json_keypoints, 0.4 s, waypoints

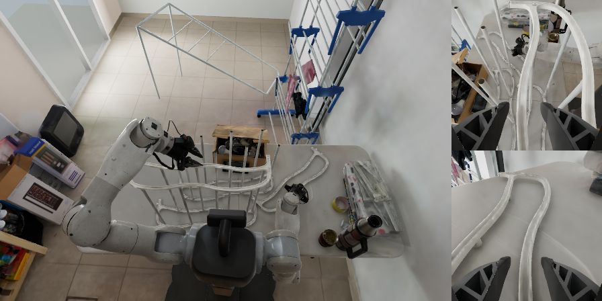R 463 -428 48, 69 -48 -55, -58 -82 -1, 36. L 307 121 561, 7 -66 -75, -100 -9 -2, 35. Camera -193 -2 1379, 56 2 -83, 6 -100 1
{"right": {"points": [380.7, -370.5, 113.2, 479.4, -405.1, 48.0, 447.3, -450.7, 47.5]}, "left": {"points": [298.4, 199.2, 650.8, 279.3, 118.2, 560.2, 333.8, 122.8, 561.1]}}

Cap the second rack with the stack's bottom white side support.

{"right": {"points": [378.8, -368.7, 88.3, 477.3, -402.8, 22.6, 445.3, -448.5, 22.1]}, "left": {"points": [298.4, 199.2, 650.6, 278.9, 118.1, 560.0, 334.2, 122.8, 560.9]}}
